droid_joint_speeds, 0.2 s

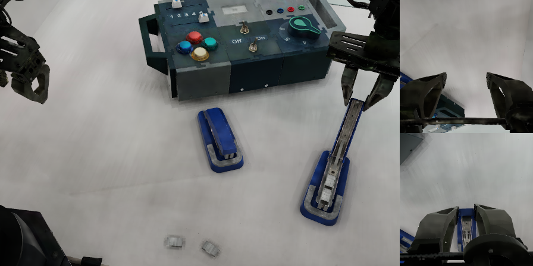R joints 13 24 16 4 54 31, 368 -180 73, -10 2 -99, -33 -94 2, 23. L joints 15 -17 50 -8 47 40, 253 338 163, 18 -5 -98, 33 94 2, 68. Camera -104 37 567, 60 7 -80, 11 -99 0

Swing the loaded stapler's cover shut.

[-0.10, 0.06, -0.33, 0.31, 0.90, -0.19, 0.70, 0.00, 0.00, 0.00, 0.00, 0.00, 0.00, 0.00]
